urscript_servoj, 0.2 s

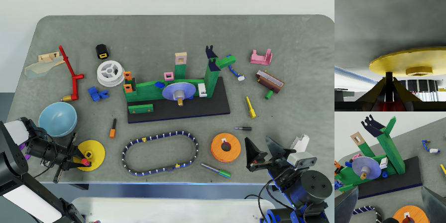R joints 6 9 19 -23 -17 25, 218 -233 199, 90 37 -24, 22 -85 -48, 76. L joints 29 107 51 -72 36 -35, 186 292 21, -15 -76 -63, 98 -19 0, 9. Camera -2 7 851, 43 2 -90, 2 -100 -1
servoj([0.0962, 0.1560, 0.3367, -0.3948, -0.2897, 0.4434]) # right
rq_move(34) # right
servoj([0.5113, 1.8712, 0.8925, -1.2486, 0.6326, -0.6072]) # left
rq_move(230) # left

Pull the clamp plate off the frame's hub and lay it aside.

servoj([0.1162, 0.2336, 0.3759, -0.4334, -0.2634, 0.4227]) # right
rq_move(97) # right
servoj([0.5084, 1.8777, 0.8846, -1.2300, 0.6272, -0.6105]) # left
rq_move(255) # left
